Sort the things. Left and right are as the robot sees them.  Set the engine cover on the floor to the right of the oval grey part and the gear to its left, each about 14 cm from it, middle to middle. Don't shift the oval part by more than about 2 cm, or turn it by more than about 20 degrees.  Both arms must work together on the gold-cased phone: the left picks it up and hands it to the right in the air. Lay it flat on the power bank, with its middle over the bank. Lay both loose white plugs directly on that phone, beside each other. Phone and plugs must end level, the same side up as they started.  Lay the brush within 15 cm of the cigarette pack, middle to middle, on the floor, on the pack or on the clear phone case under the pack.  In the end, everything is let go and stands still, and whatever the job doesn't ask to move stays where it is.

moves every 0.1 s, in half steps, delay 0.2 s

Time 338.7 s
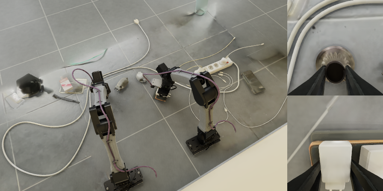C562 R531765395483598503534503594043 L430766398479590539590502543031

L496496501
L497496503
L498496501
L498496501
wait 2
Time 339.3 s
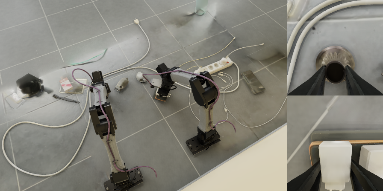C562 R531765395483599503533503594043 L430765398479590539590502543031

R498498501500500500515 L500498500500500500527
R500498500500500500515 L502498499500500500527
R500498500500500500513 L502498499498500501524
L502508490
L504512486494500499500
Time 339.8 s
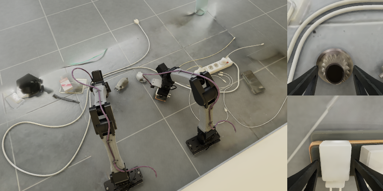C562 R531765395483599503533503594056 L429764400479588541590501544056

L503512485493500498500
R498476501 L503488487493500498500
R498452501 L504464489493500498500
R498418501 L503428495
R500392500 L500398500
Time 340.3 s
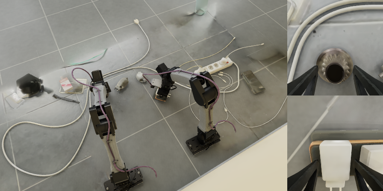C562 R531764395484599502533503594056 L429763399479590539590502543056

R502396496 L500404497
R505410491 L502420490
R510446487 L504452483
R511470485 L506472482
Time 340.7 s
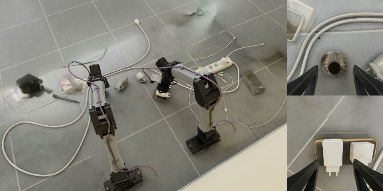C562 R529752397483598504533502594056 L429752401479589541590502543056

R507480489 L505480488
R503480495 L503476495
R502478499 L502474499
R500478500 L500476503507500502500
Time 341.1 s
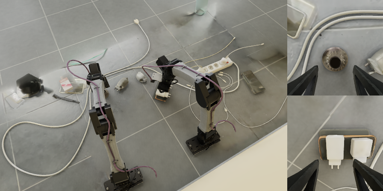C562 R530750395484599502533504594056 L429750399480591537590502543056

R500478503 L498482504
R500482503 L498496504
R498490501 L498510501
L500518500
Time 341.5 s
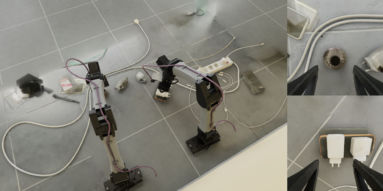C562 R530747395483599503533503594056 L429745399479589540590502543056

L502518499
L502516499
R500504500 L499512498
R502504499 L499512498
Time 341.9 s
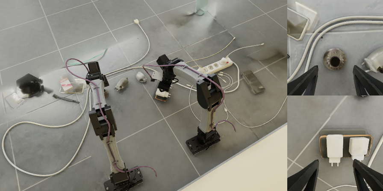C562 R530747395483598503533503594056 L429745399479589540590502543056

L502510499
L502508499
L502508499
L499508498
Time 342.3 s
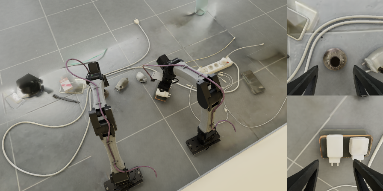C562 R530747395483598503533503594056 L429746399479589540590502543056

L500508500
L500506500
L500506500
L500506500
L500506500
L500506500
L500506500
L500506500
L500506500
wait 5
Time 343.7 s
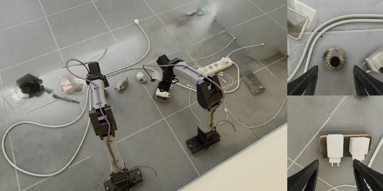C562 R531747395483599503533503594056 L429747399479589540590502543056

hold
hold
hold
hold
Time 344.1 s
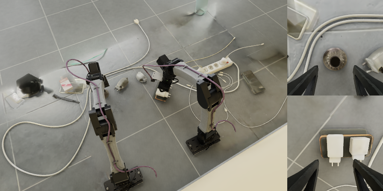C562 R531747395483599503533503594056 L429747399479589540590502543056

hold
hold
hold
hold
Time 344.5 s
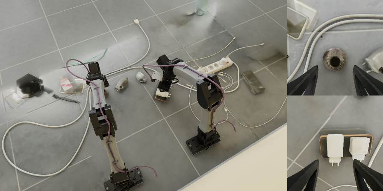C562 R531747395483599503533503594056 L429747399479589540590502543056

hold
hold
hold
hold
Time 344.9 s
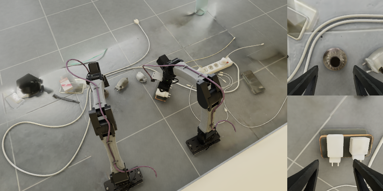C562 R531747395483599503533503594056 L429747399479589540590502543056

done
